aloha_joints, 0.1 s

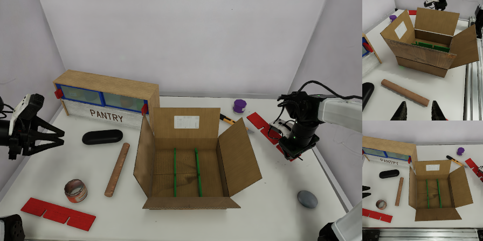R joints 7 91 63 -53 12 -23, 310 -395 98, 19 -19 -96, -46 85 -25, 43. L joints 11 58 59 -76 64 71, 188 283 274, 30 -85 -42, -94 -34 1, 29. Camera -183 -18 678, 74 0 -67, 2 -100 2
[0.200, 1.005, 1.028, -1.320, 1.115, 1.247, 0.30, 0.116, 1.582, 1.106, -0.926, 0.208, -0.396, 0.46]

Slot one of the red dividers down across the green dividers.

[0.200, 1.005, 1.028, -1.320, 1.115, 1.247, 0.31, 0.195, 1.515, 1.195, -0.944, 0.343, -0.348, 0.34]
